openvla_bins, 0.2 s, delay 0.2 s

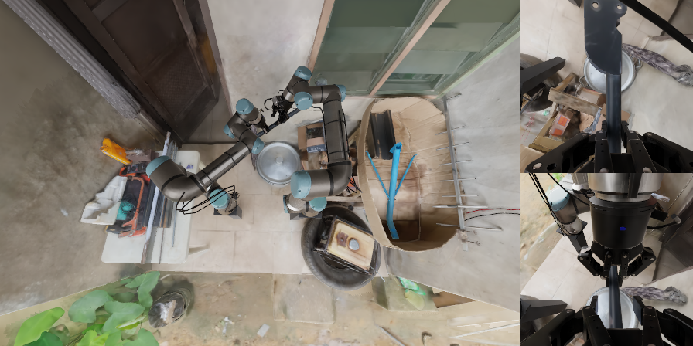R 91 -314 1088, -34 44 83, -41 -87 29, 56. L 46 -275 1152, 40 13 91, -39 -87 29, 24. Camera 1351, -1 -32 -95

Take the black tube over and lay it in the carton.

125 134 146 129 127 130 161 128 128 128 128 128 128 0
